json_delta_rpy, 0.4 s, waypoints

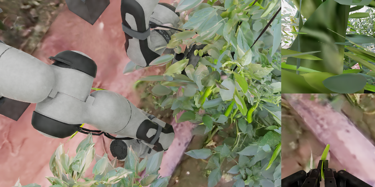R 524 -68 -29, 19 38 -90, 81 -58 -7, 7. L 662 146 490, 99 4 11, 8 -91 -41, 9. Camera 566 -231 1431, -13 19 -97, 82 57 0

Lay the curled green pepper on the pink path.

{"right": {"position": {"x": 27.1, "y": -1.1, "z": 30.4}, "rotation": {"roll": -0.1, "pitch": -1.8, "yaw": 0.7}, "grip": 0.00}, "left": {"position": {"x": 4.8, "y": 5.4, "z": 0.3}, "rotation": {"roll": 0.2, "pitch": 1.2, "yaw": -0.8}, "grip": 0.00}}
